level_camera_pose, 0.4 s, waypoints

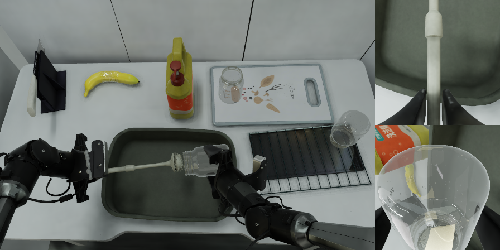R 20 732 271, -46 51 73, 6 83 -55, 76. L -249 734 255, 32 93 20, 11 17 -98, 15. Camera 869, -4 89 46, 100 5 0
R505683318454551573506583445076 L438684314532593520511517402015

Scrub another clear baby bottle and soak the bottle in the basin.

R505683318454551573506583445055 L435683313533593518511516402000
